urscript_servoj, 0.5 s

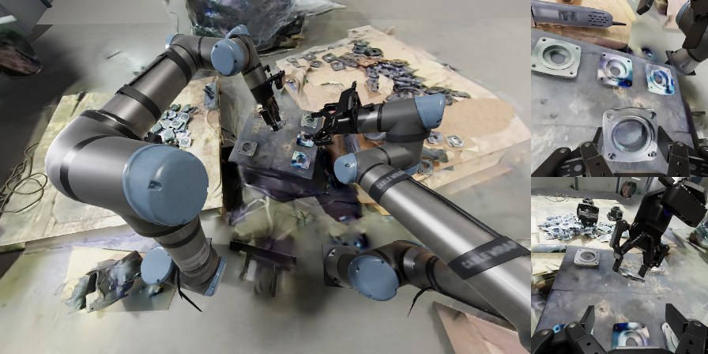R joints -71 -84 -125 -16 126 -45, 484 -147 123, 35 74 -57, 94 -28 20, 87. L joints -100 -118 -68 -106 59 91, 539 -36 62, -40 -45 -80, -92 19 36, 68. Camera 96 -23 567, 38 5 -93, 5 -100 -3
servoj([-1.2384, -1.4657, -2.1849, -0.2821, 2.2045, -0.7894]) # right
rq_move(1) # right
servoj([-1.7500, -2.0613, -1.1784, -1.8471, 1.0315, 1.5832]) # left
rq_move(56) # left

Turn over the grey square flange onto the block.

servoj([-1.2968, -1.4673, -2.1066, -0.5850, 2.2394, -0.7958]) # right
servoj([-1.8769, -1.9959, -1.2854, -1.5503, 1.3264, 1.4407]) # left
rq_move(100) # left
